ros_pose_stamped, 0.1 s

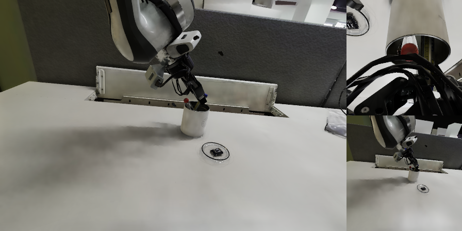R 624 89 114, 13 -63 -77, 98 21 0, 19. Camera 100 223 311, 89 -8 -45, -4 -99 11
pose: {position: {x: 0.6236, y: 0.0890, z: 0.1136}, orientation: {x: 0.592, y: 0.730, z: -0.218, w: 0.265}}
gripper: {position: 0.0189}

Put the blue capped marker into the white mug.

pose: {position: {x: 0.6269, y: 0.0891, z: 0.1075}, orientation: {x: 0.590, y: 0.732, z: -0.216, w: 0.263}}
gripper: {position: 0.0000}
